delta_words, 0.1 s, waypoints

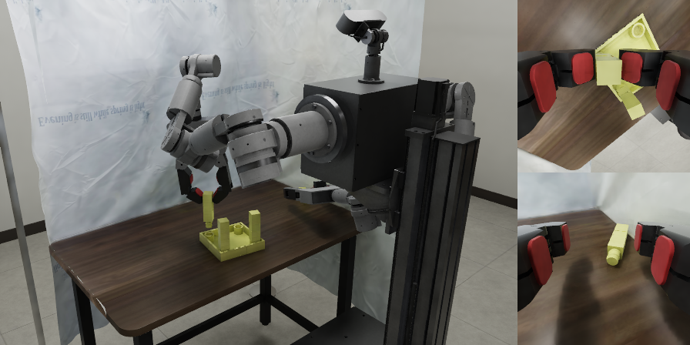R 172 720 1760, -30 31 90, 95 2 31, 106. L -170 640 1467, 10 99 4, 99 -10 -14, 3. Camera 784, 0 34 94, 100 0 0

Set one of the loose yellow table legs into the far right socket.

R up 1 away 1 tipaway 0 close 1 L right 1 down 9 tipleft 1 close 3
